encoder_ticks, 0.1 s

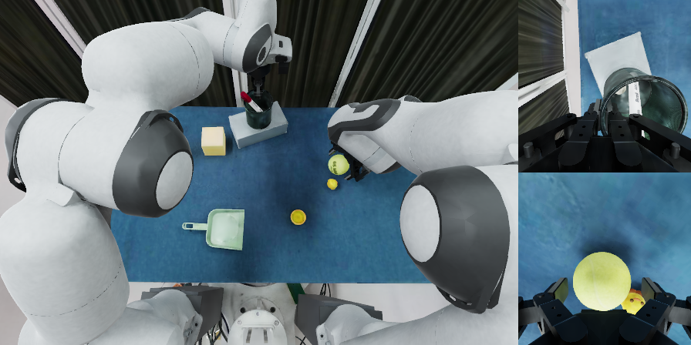R joints 9 17 -9 -138 36 150 -21, 478 -223 43, -2 25 -97, -82 -55 -13, 85. L joints -8 33 -11 -93 6 125 20, 658 52 151, -1 -1 -100, -100 -8 1, 5. Camera 111 4 856, 37 3 -93, 8 -100 0
2153,2246,1951,476,2459,3753,1811,85,1958,2424,1926,993,2122,3467,2275,5

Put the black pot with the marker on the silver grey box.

2139,2264,1964,491,2462,3751,1808,85,1958,2413,1928,977,2125,3473,2273,0
